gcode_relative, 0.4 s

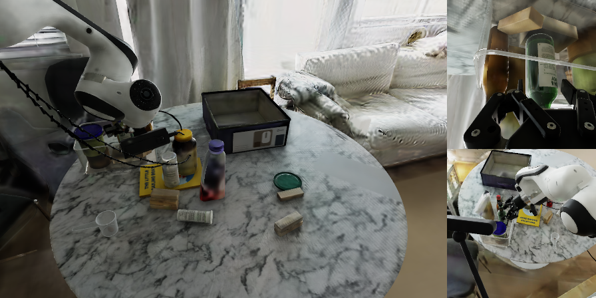R 657 186 111, 24 72 -65, -95 32 0, 62. Camera 224 -512 566, 67 47 -57, 58 -82 1

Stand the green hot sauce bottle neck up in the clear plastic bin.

G91 G1 X-12.8 Y-38.5 Z42.7 A-0.2 B0.0 C0.0 S61.6
